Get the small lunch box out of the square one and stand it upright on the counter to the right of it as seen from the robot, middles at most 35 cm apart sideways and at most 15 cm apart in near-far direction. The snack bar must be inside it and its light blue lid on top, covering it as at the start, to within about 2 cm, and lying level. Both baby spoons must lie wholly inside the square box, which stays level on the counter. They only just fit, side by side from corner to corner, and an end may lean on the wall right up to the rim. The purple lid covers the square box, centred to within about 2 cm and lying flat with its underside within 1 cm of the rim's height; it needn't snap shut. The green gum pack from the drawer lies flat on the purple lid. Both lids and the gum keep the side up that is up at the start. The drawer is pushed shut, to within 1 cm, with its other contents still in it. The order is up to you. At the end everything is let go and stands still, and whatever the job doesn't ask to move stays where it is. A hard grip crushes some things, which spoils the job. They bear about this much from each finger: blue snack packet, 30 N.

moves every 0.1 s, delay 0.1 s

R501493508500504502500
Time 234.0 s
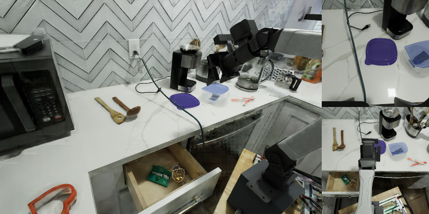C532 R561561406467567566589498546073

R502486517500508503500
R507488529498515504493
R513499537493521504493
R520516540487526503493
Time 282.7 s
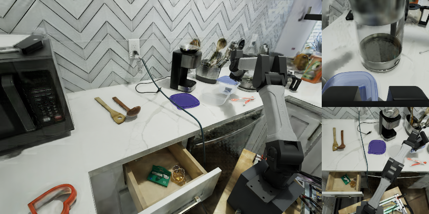C532 R633592494562546564570505429010

R511499509504501496491
R511502508503502497491
R511503508503502497491
R511504507502502497491
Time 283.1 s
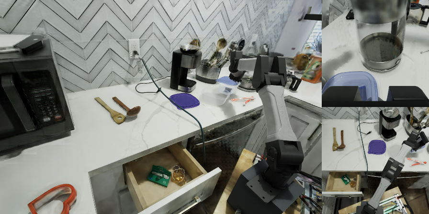C532 R633594494562545564570505429010

R511502507503502497491
R511502507503502497491
R511502506503502497491
R511502506503502497491
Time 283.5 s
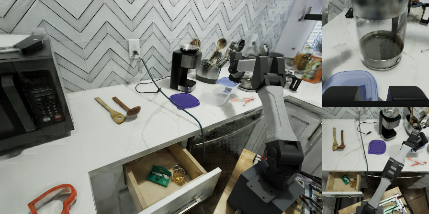C532 R633595494562546564570505429009

R511502506502502497491
R511502506502502497491
R510502506502502497491
R511502505502502497491
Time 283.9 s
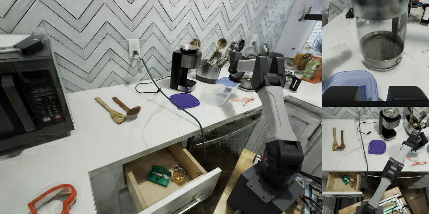C532 R633595495562545564570505429009

R510502503501502497491
R509502501501502498491
R507502499
R506502498
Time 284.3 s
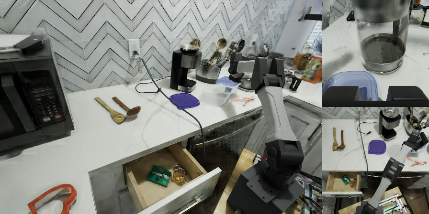C532 R635595497562543565570506429009

R504502497
R502502497
R501502497
R501502498
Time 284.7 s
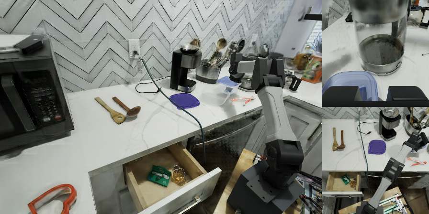C532 R636595497563542565570505428009

R500502498
R500502498
R500502498
R499502499
R499502499
R499502499
R499502499
R499502499
R499502499
R499502499
R500502499
R499477499503500500491
R499453499507500499491
R499439498510500499491
R499426497512500499491
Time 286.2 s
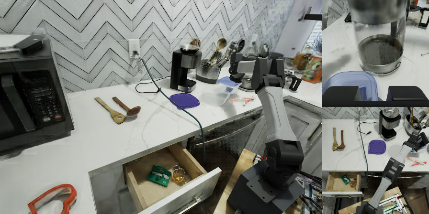C532 R636595496564542564569505428009

R499427498512500499492
R499417498515500499492
R499426498514500499491
R498421497515499499491
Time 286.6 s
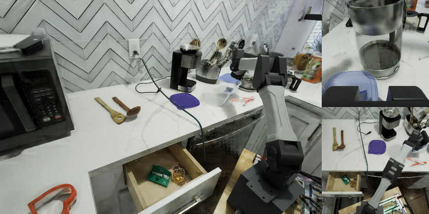C532 R636588496564540565569507428009

R499427497514499499492
R500433497513499499492
R502454499509499499492
R504473500506499500492
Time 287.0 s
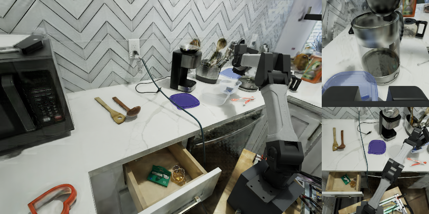C532 R636580495565537567569510428009

R506489501503499500492
R506500502501499500491
R504507504500498500492
R502514505499498500492
